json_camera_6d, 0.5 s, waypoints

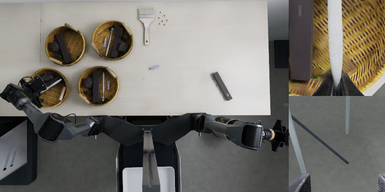R 748 216 991, 92 17 36, -18 98 -1, 56. L -559 -11 999, -5 1 100, 57 82 2, 5. Camera 1146, -1 -4 -100
{"right": {"position": [0.748, 0.216, 0.991], "rotation": [0.359, 0.055, -0.932, -0.179, 0.984, -0.011], "gripper": 0.056}, "left": {"position": [-0.559, -0.011, 0.999], "rotation": [0.820, -0.571, 0.050, 0.571, 0.821, 0.019], "gripper": 0.005}}

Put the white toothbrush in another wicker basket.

{"right": {"position": [0.714, 0.148, 0.993], "rotation": [0.696, -0.001, -0.718, -0.018, 1.000, -0.019], "gripper": 0.056}, "left": {"position": [-0.597, 0.004, 1.072], "rotation": [0.822, -0.570, -0.005, 0.567, 0.818, -0.096], "gripper": 0.000}}
